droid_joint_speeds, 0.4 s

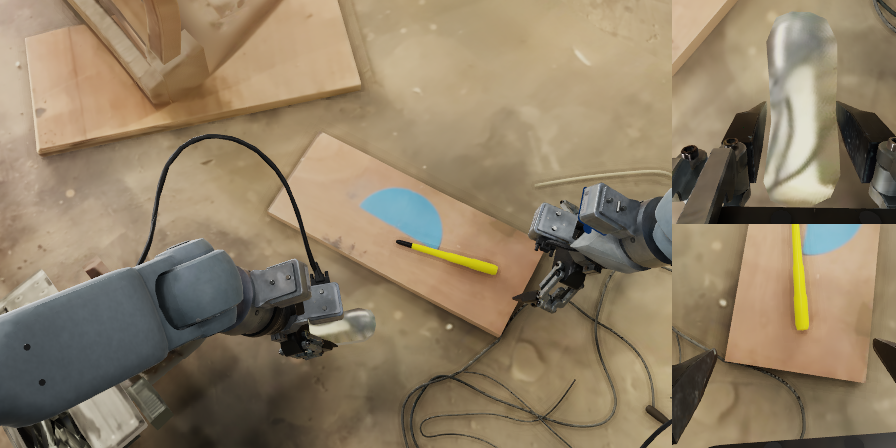R joints -37 55 -14 72 -4 -22 -56, 471 -150 111, 12 45 -88, 97 -26 0, 101. L joints 24 -44 54 -85 -25 23 26, 378 102 81, 10 -46 -88, -98 -22 0, 44. Camera 98 79 1196, 36 2 -93, 5 -100 0

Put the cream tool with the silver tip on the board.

[0.00, 0.00, 0.00, 0.00, 0.00, 0.00, 0.00, 0.00, -0.14, -0.27, -0.08, 0.38, -0.09, 0.07, 0.10, 1.00]
